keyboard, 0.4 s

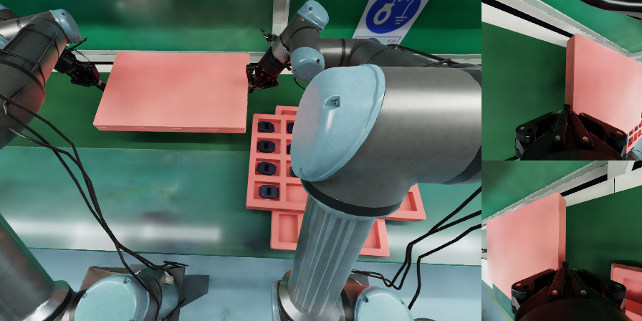R 21 637 583, -49 87 3, 87 50 -4, 0. L -518 635 603, 49 87 -3, 87 -49 -3, 0. Camera 754, -2 90 43, 100 3 0

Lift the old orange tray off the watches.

R> a8 f21 w4 L> a9 f22 w4
